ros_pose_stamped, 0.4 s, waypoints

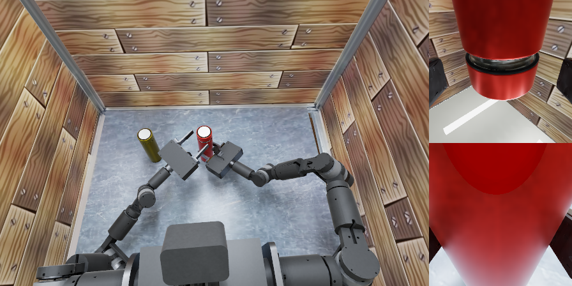R 544 -22 110, 68 68 -27, 71 -70 1, 65. L 520 6 230, 63 -75 20, 77 64 0, 86. Camera 7 -35 1117, 49 -3 -87, -7 -100 -1
right_pose: {position: {x: 0.5437, y: -0.0223, z: 0.1099}, orientation: {x: -0.733, y: -0.312, z: -0.559, w: 0.229}}
right_gripper: {position: 0.0654}
left_pose: {position: {x: 0.5204, y: 0.0056, z: 0.2300}, orientation: {x: 0.267, y: 0.573, z: -0.328, w: 0.702}}
left_gripper: {position: 0.0860}

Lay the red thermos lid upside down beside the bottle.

right_pose: {position: {x: 0.5438, y: -0.0226, z: 0.1098}, orientation: {x: -0.734, y: -0.311, z: -0.558, w: 0.230}}
right_gripper: {position: 0.0523}
left_pose: {position: {x: 0.5435, y: -0.0201, z: 0.2385}, orientation: {x: 0.265, y: 0.572, z: -0.329, w: 0.703}}
